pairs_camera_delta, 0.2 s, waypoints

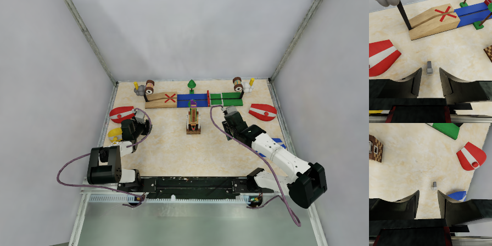R 267 45 918, 10 -20 98, 93 -33 -16, 50. L -233 9 1045, 29 -55 79, 95 24 -18, 49. Camera 972, -4 -49 -87

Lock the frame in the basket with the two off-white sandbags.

R: position x=+41 y=+18 z=+11 rotation rx=-13.3 ry=-5.0 rz=+1.0 grip=-1 | L: position x=-3 y=+4 z=+1 rotation rx=+0.0 ry=-0.7 rz=-1.5 grip=+1
